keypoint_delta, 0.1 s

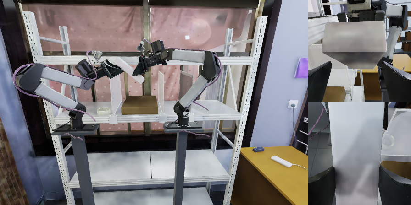R -121 79 887, -96 27 -6, -7 -5 100, 62. L -196 57 884, 90 -42 9, 14 9 -99, 86. Camera 405, 0 29 96, 100 0 0

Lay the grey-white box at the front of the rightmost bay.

R536501501503524560514525478 L481514493505500508489495514
